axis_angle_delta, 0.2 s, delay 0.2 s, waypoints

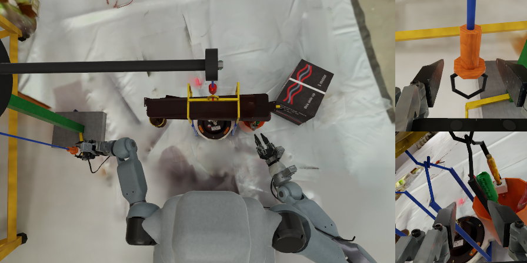R 353 -215 306, 89 38 -25, 23 -85 -48, 37. L 283 678 306, 0 94 -33, 100 0 0, 58. Camera 127 -7 1591, 19 7 -98, 1 -100 -6

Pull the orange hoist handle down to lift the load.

right position: -1.5 0.9 -5.0; rotation: -0.37 0.79 0.49 3.8; gripper: 4.6
left position: 0.1 1.4 -0.4; rotation: 0.49 -0.28 -0.83 0.2; gripper: 5.9
